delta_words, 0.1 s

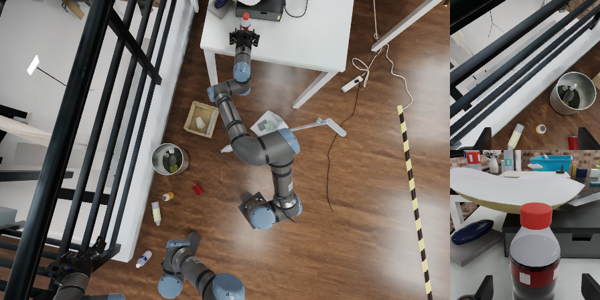R 102 1006 721, 9 35 93, 100 -1 -9, 88. L -530 862 -288, -28 87 40, 81 0 58, 88. Camera 1837, 0 99 10, 100 0 0

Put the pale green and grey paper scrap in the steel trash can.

R left 2 up 17 near 21 tipaway 0
